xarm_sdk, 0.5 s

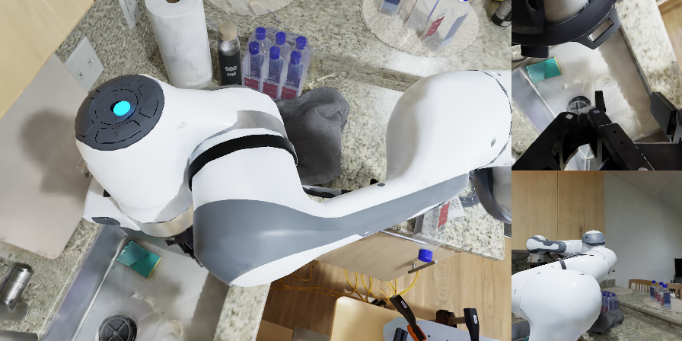R 627 -111 476, 3 1 -100, -86 51 -2, 49. Camera 485 -5 1014, 11 -44 -89, -96 -27 1
arm.set_servo_cartesian([626.9, -110.9, 476.3, -179.0, 1.2, -121.0])
arm.set_gripper_position(472)

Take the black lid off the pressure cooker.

arm.set_servo_cartesian([634.4, -236.4, 509.7, -180.0, 0.1, -124.3])
arm.set_gripper_position(506)
